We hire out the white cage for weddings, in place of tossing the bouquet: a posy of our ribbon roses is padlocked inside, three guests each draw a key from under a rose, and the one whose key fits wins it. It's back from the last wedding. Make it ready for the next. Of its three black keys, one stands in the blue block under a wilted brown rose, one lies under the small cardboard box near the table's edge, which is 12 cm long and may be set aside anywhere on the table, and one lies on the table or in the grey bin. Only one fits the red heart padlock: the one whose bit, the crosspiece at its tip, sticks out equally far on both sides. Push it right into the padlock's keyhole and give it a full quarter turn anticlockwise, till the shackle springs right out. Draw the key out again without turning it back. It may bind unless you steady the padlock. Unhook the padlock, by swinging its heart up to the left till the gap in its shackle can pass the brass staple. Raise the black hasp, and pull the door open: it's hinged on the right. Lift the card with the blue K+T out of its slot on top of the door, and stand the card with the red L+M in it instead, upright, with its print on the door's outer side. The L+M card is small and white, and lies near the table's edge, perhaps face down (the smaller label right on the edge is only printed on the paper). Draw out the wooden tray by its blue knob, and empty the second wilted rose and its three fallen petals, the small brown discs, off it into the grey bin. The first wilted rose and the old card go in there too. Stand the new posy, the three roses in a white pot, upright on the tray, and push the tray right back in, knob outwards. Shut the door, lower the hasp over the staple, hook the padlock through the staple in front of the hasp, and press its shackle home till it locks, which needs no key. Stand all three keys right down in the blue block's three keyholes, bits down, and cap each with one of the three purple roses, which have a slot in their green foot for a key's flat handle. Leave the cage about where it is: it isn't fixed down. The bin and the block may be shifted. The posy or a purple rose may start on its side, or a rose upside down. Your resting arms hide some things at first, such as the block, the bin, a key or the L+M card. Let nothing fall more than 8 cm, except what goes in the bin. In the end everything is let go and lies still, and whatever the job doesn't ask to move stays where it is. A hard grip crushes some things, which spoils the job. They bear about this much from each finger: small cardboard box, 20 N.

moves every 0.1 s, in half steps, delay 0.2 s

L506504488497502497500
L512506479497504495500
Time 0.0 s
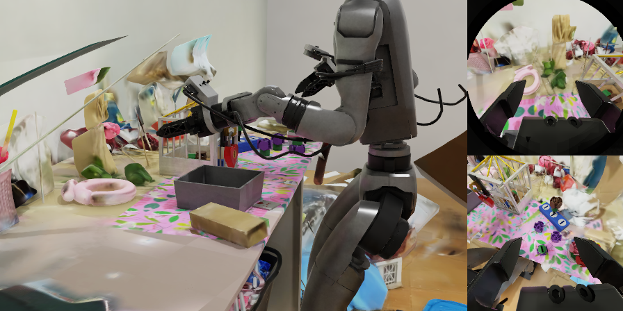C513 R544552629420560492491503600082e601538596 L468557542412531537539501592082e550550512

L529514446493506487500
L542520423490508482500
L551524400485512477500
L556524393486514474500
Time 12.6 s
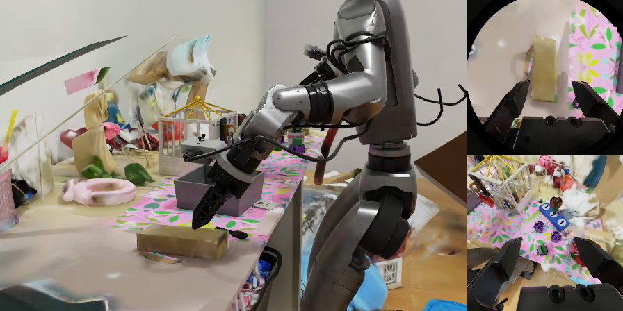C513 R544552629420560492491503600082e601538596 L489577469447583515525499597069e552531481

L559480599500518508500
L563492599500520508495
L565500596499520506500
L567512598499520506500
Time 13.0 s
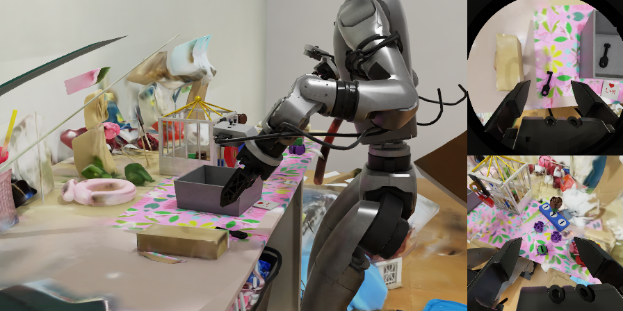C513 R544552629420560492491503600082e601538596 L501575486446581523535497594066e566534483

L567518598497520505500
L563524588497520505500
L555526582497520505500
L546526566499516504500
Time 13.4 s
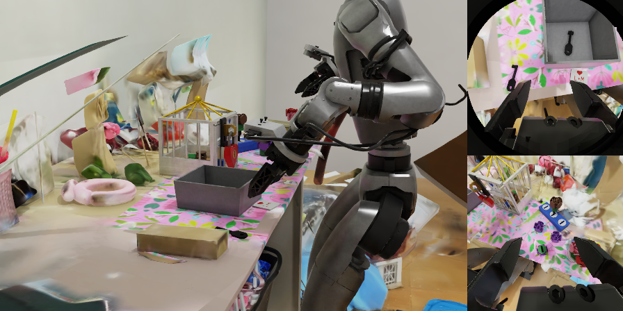C513 R544552629420560492491503600082e601538596 L513577504448580529546497589064e579535489

L537524555498512502500
L527520537500508502500
L522516524
L514510509
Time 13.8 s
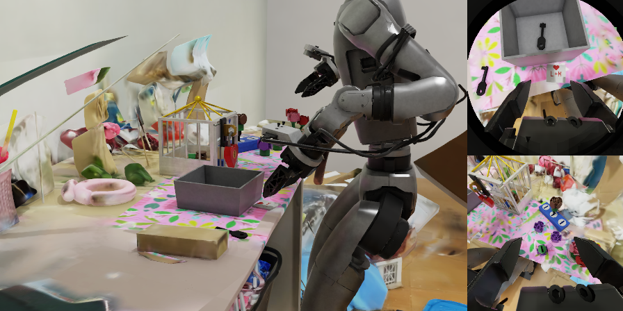C513 R544552629420560492491503600082e601538596 L520581515448579533553499585064e585533493

L511506502
L508504498
L508504498
L508504498
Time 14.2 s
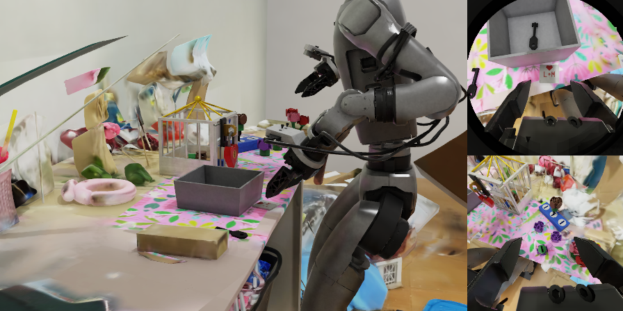C513 R544552629420560492491503600082e601538596 L521583517448578535555499584064e586533494

L508504498
L507504496
L507504496
L507504496
L507504496
L507504496
L506504499
L506504499
L506504499
L505502497
L505502497
L505502497
L505502497
L505502497
L503502497
L503502497
L496512501498502498500
L487522505
L482532510498502498495
L484538510499500496495
L488534509499500496493
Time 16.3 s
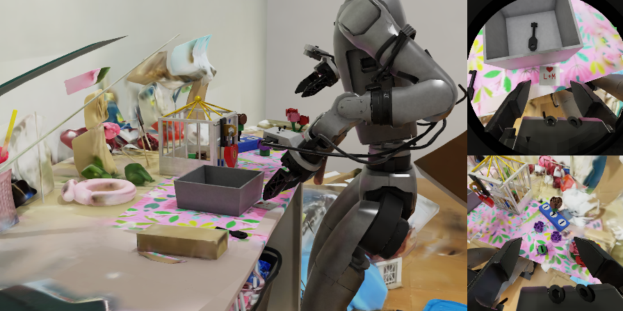C513 R544552629420560492491503600082e601538596 L520585518448578535555500583063e584535494

L491528506
L498516502500500498490
L502508502500500498490
L504504501500500498490
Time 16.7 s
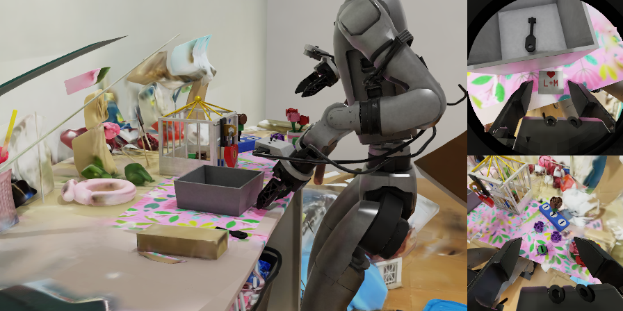C513 R544552629420560492491503600082e601538596 L517589520449579535556499583055e580538495

L504504501500500498490
L504504501500500498490
L504504501500500498490
L506504501500500498490
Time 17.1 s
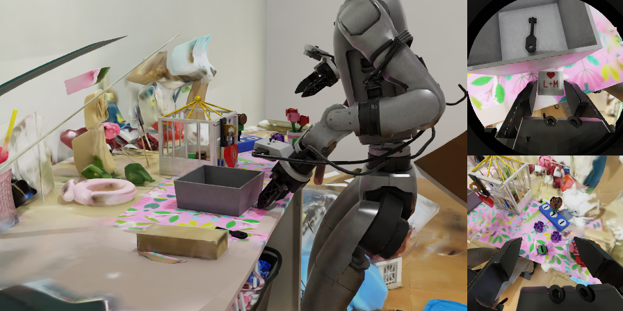C513 R544552629420560492491503600082e601538596 L516590520449579534555500583042e580538495

L506504501500500498490
L506504501500500498495
L506504501500500498495
L506504501500500498495
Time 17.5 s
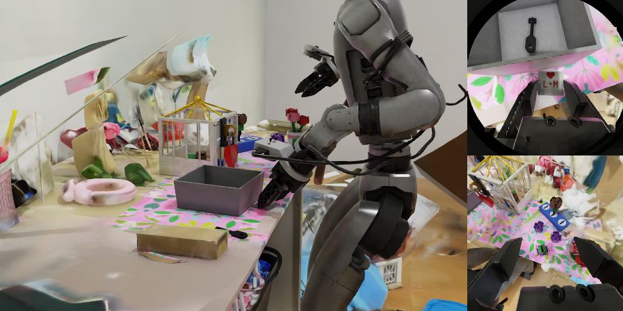C513 R544552629420560492491503600082e601538596 L516590520448578534556500583041e580538495

L506504501500500498505
L504504499
L504504499
L504504499
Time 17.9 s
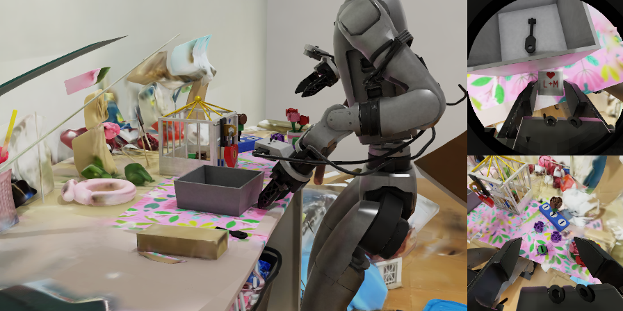C513 R544552629420560492491503600082e601538596 L516590520448578534556500583041e580538495

L504504499
L504504499
L504504499
L504502499
L504502499
L504502499
L504502499
L504502499
L507490496
L511476493
L526464504495520495500
L529456518489542498500
L530458534487562497500
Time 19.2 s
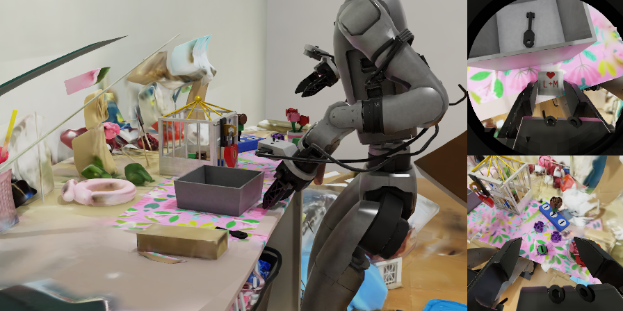C513 R544552629420560492491503600082e601538596 L519589519451580534556500583041e581537494

L532464542489568496500
L526468543493572495500
L520470545495572495500
L514472542497574495500
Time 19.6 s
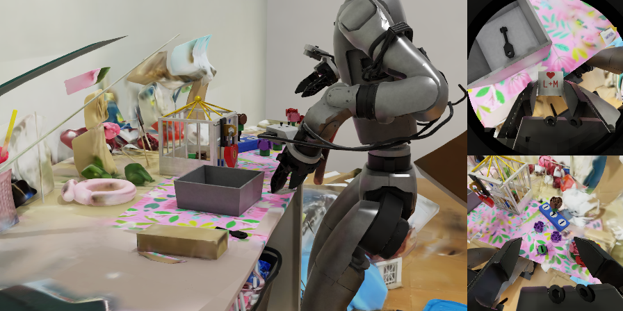C513 R544552629420560492491503600082e601538596 L525583523468585542581502558041e576532485

L512474542499574494500
L509478541501574494500
L506482544503572493500
L504488544505572493500
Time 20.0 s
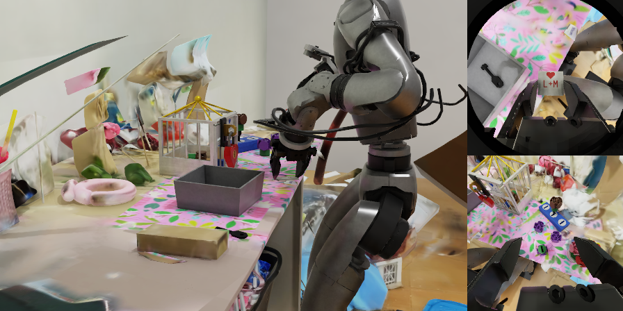C513 R544552629420560492491503600082e601538596 L527579529489587548597501522041e563529479

L502492545506574492500
L499500543507576494500
L496506544507576494500
L494516546509574496500
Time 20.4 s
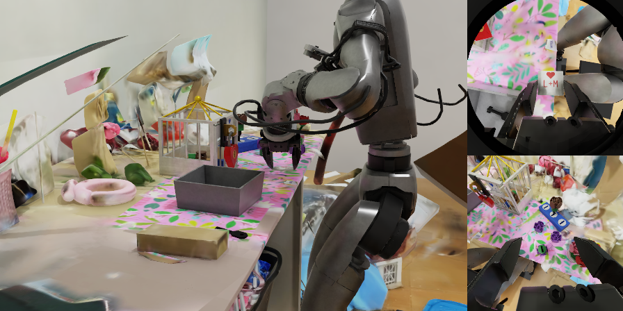C513 R544552629420560492491503600082e601538596 L527576538517585550596497473041e546530481

L495522550511572495500
L496530546511566495500
L494534544512558497500
L493536532510542500500
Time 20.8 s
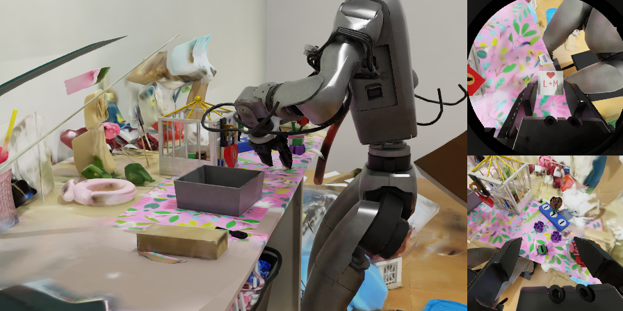C513 R544552629420560492491503600082e601538596 L527579548541581542575497434041e534534491

L491536525508528500500
L489530513505514503500
L486522509505506503500
L482514504505502505500e487494507
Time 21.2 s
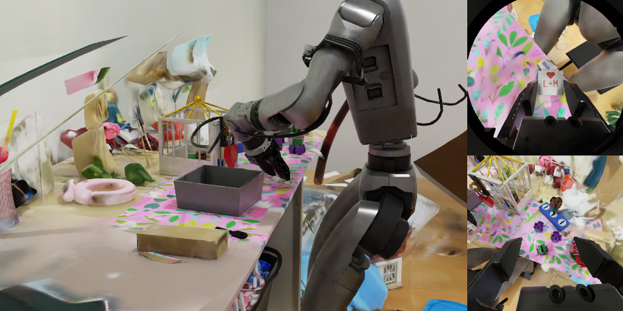C513 R544552629420560492491503600082e601538596 L528586553552578535558497419041e529537500

L483506508505500505500e487492507
L485502505503498505515
L486500503501496504515
L486500501501496504511
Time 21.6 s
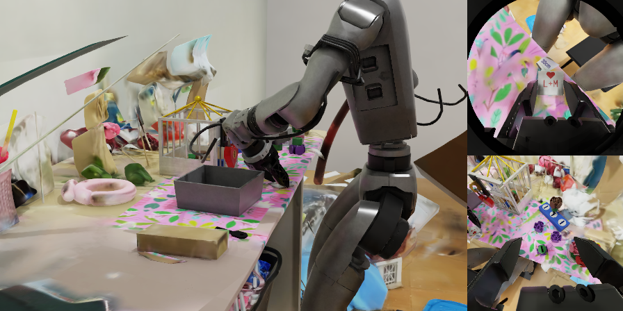C513 R544552629420560492491503600082e601538596 L528589554554577534554499416043e528538503

L500500500500500500500
hold
hold
hold
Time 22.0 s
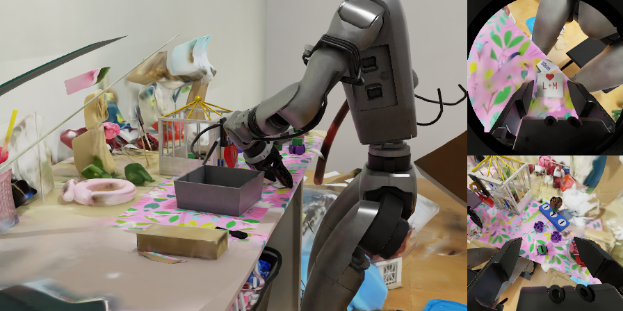C513 R544552629420560492491503600082e601538596 L529590554554577534553500415054e528538503

L493488497
L489476496
L487448489502492500500
L481424488506486499500
L493412485514464497500
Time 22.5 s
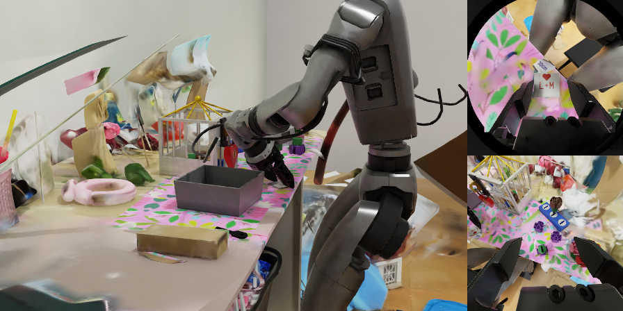C513 R544552629420560492491503600082e601538596 L529589552555577532554497416055e529537501

L508414482517446494500
L504418470515432495495
L488416472516430498495e551424417
L469424464512430497494
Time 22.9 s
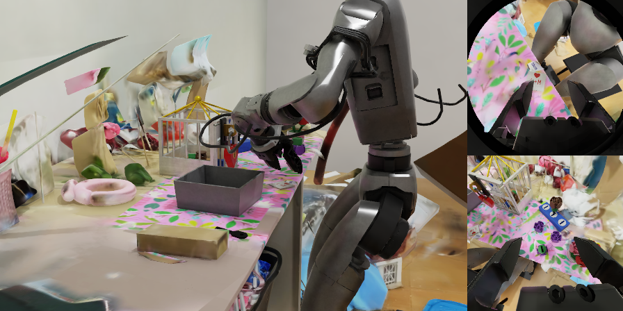C513 R544552629420560492491503600082e601538596 L532579545550573545572494431054e534531488

L460430458511432495500
L443440455507430496495
L428446453503432497500
L415456458498432498495
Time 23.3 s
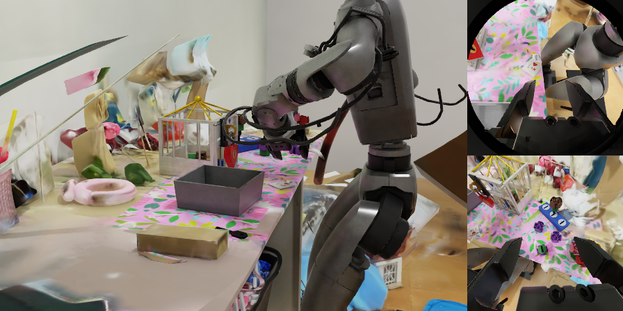C513 R544552629420560492491503600082e601538596 L532570535532571563594487467048e544516476

L404466458492432500500
L404480464484434500495
L406490466479436499500
L416500474473436498495
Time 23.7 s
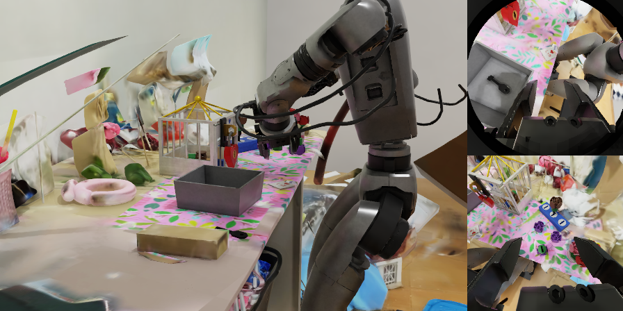C513 R544552629420560492491503600082e601538596 L522566524510574566597479508043e546503473

L427510475468436495500
L445518482465438491500
L465532479462440486500
L482538482460446485500
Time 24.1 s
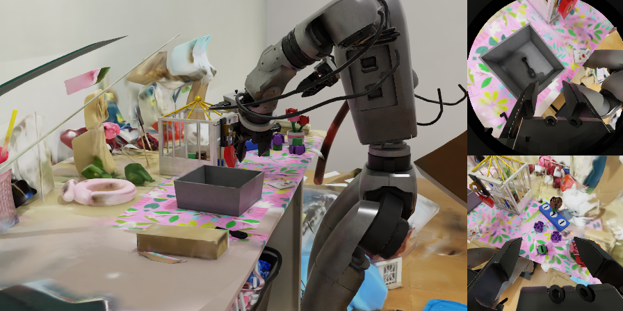C513 R544552629420560492491503600082e601538596 L508567520487584553587484547038e542502475

L484534485460452486500
L487526487465460489500
L486518493470468494500
L487508495479478499500
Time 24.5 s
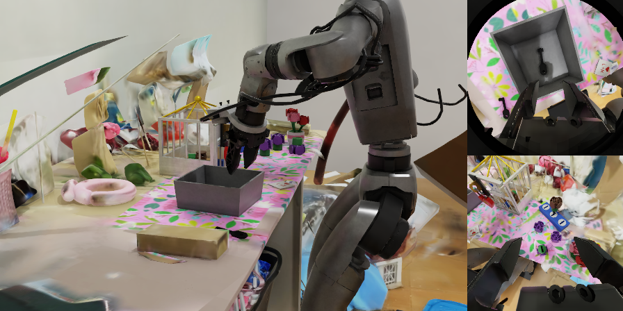C513 R544552629420560492491503600082e601538596 L503573520481594529567491574038e537515478

L485500499488484501500
L483492498495490503500
L482488502501494504500
L482486502503496505500
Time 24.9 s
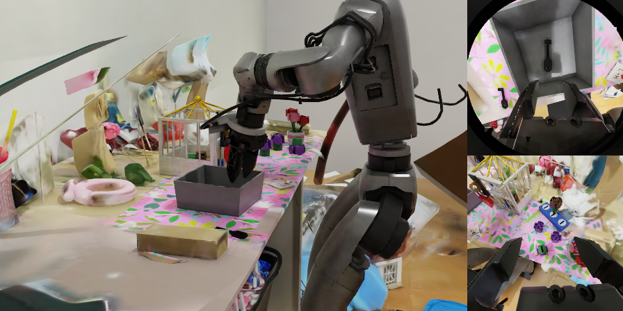C513 R544552629420560492491503600082e601538596 L504577519483598513558499581038e533520482

L480486504504496507500
L479484505504496507500
L480484504504496507500
L480486504504498507500
L480486504502498508500
L478486503502498508500
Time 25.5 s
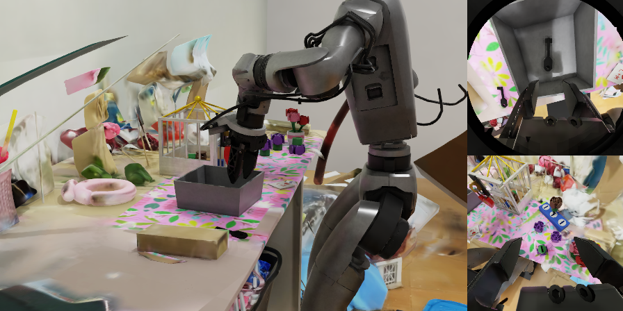C513 R544552629420560492491503600082e601538596 L504577519483598513557499582038e533521482

L480486504502498508500
L479484505504498507500
L479484505504496507500
L479484505504496509500
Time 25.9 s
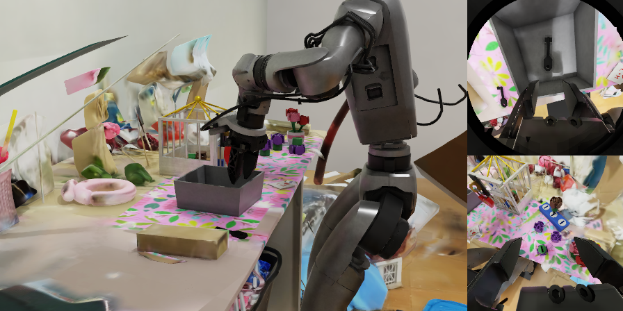C513 R544552629420560492491503600082e601538596 L504577519484598512557499582038e533521482

L479484505504496509500
L479484505504498509500
L476482503502498508500
L476484503502498508500
L478484501502496508500
L480486502504496507500
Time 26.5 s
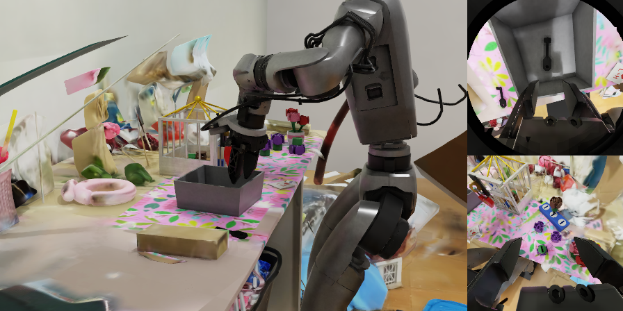C513 R544552629420560492491503600082e601538596 L504577519483598513557499582038e533521482

L480484504504496507500
L480484504504496507500
L479484505504498507500
L479484505504498507500
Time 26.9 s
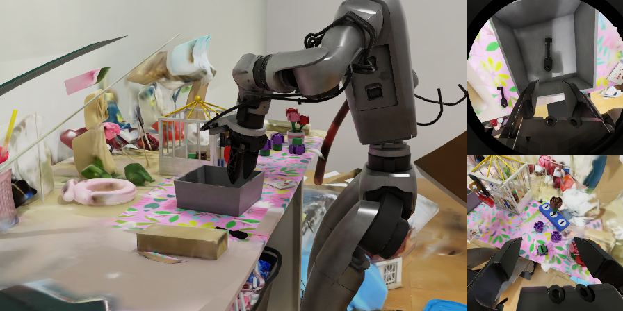C513 R544552629420560492491503600082e601538596 L504577519483598512557499582038e533521482

L478484503504498507500
L478484503502496508500
L478484503502496510500
L478484503502496510500
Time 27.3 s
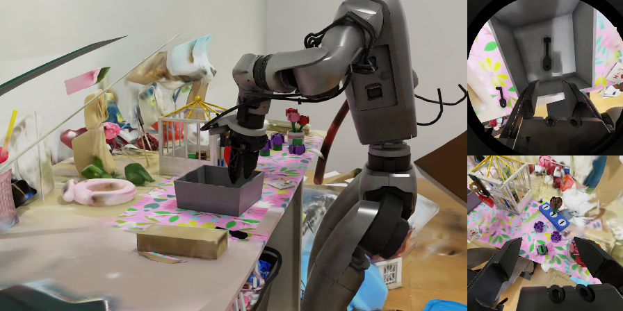C513 R544552629420560492491503600082e601538596 L504577519484598513558498582038e533521482

L479484505504498507500
L478484503504498507500
L478484503504498507500
L478484503502496508500
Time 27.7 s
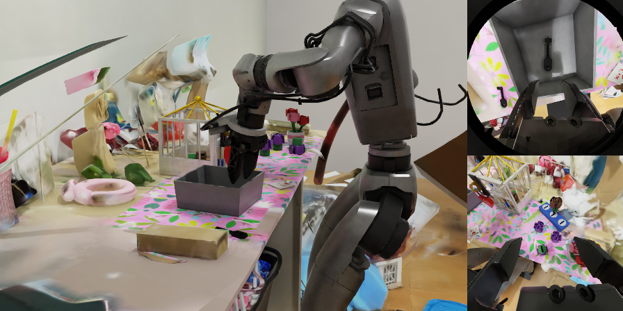C513 R544552629420560492491503600082e601538596 L504577519484598513557499582038e533521482

L478484501502496508500
L478484503502496508500
L479484505504496507500
L479484505504498507500
